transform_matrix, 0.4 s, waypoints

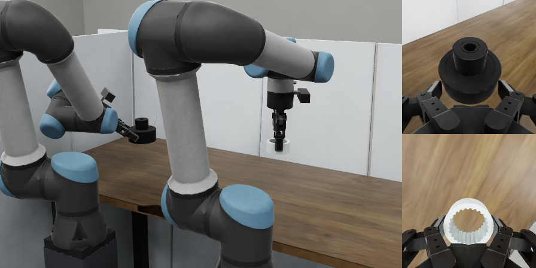R 398 -166 172, 0 0 -100, -91 -42 0, 64. L 347 321 143, 60 -53 -60, -67 -75 0, 82. Camera -924 -661 598, 84 48 -27, 49 -87 0
right matrix: 0.424 -0.906 -0.005 0.398 -0.906 -0.424 -0.001 -0.166 -0.001 0.004 -1.000 0.172; gripper: 0.064
left matrix: 0.448 -0.665 0.597 0.347 -0.400 -0.747 -0.532 0.321 0.799 -0.001 -0.601 0.143; gripper: 0.082

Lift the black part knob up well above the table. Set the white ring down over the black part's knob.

right matrix: 0.426 -0.905 0.000 0.453 -0.905 -0.426 -0.001 -0.020 0.001 0.001 -1.000 0.252; gripper: 0.024
left matrix: 0.281 -0.877 0.391 0.443 -0.520 -0.481 -0.706 0.192 0.807 -0.005 -0.591 0.153; gripper: 0.043
